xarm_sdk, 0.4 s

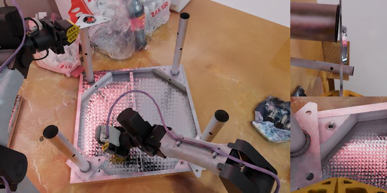R 225 137 130, 0 81 -59, 100 -1 -1, 0. L 511 214 409, 68 -71 -18, 14 -11 98, 2. Camera -17 -5 831, 54 0 -84, 0 -100 0
right.set_servo_cartesian([224.5, 136.7, 130.0, -179.2, -54.2, 89.0])
right.set_gripper_position(0)
left.set_servo_cartesian([511.3, 214.0, 409.0, 100.4, 1.3, 44.3])
left.set_gripper_position(18)

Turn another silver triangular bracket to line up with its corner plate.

right.set_servo_cartesian([217.4, 139.9, 121.5, -177.6, -54.2, 89.1])
left.set_servo_cartesian([511.0, 221.8, 421.2, 98.6, -3.1, 46.5])
left.set_gripper_position(0)
